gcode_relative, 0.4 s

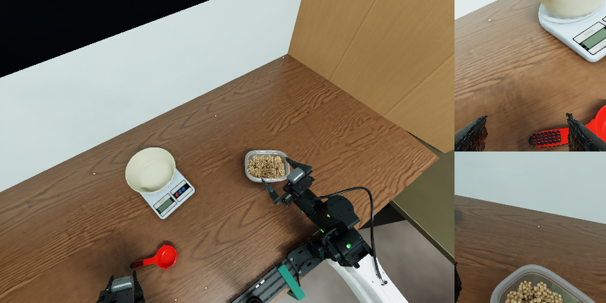R 242 -238 197, 99 9 -7, 10 -97 22, 92. L 240 254 143, 87 -19 -46, -34 -90 -28, 44. Camera 138 9 771, 37 -25 -89, -55 -83 1

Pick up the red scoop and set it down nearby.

T2 G91 G1 X1.6 Y-4.8 Z-15.2 A9.4 B8.1 C-9.9 S43.5
